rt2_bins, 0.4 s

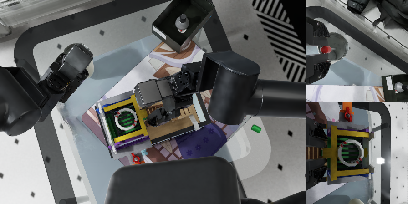R 312 -35 184, 0 50 -87, 100 0 0, 22. L 497 113 192, 53 -26 -81, -77 -55 -32, 15. Camera 130 16 1174, 20 -7 -98, -33 -94 0

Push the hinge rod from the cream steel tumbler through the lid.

0 128 128 128 128 128 128 255 128 128 115 128 128 128 255
